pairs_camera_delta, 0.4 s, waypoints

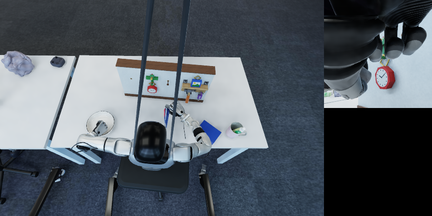R 30 3 1071, -87 12 48, -37 -80 -47, 16, tips -41 78 127, -38 108 127, -32 75 77, -47 78 73, -57 81 60. L -405 119 1101, -39 -9 92, 82 -49 30, 12, tips 15 83 128, 12 109 127, 14 81 76, 29 84 75, 42 84 66. Camera 1057, 2 -48 -88

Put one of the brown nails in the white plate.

R: position x=+0 y=+0 z=+0 rotation rx=+0.1 ry=+0.0 rz=+0.0 grip=-16 thumb thumb_x=+0 thumb_y=+0 thumb_z=+0 index index_x=+0 index_y=+0 index_z=+0 little little_x=+0 little_y=+0 little_z=+0 | L: position x=-1 y=+0 z=+1 rotation rx=+0.0 ry=+0.0 rz=-0.5 grip=+29 thumb thumb_x=-3 thumb_y=-10 thumb_z=+5 index index_x=-2 index_y=+14 index_z=+4
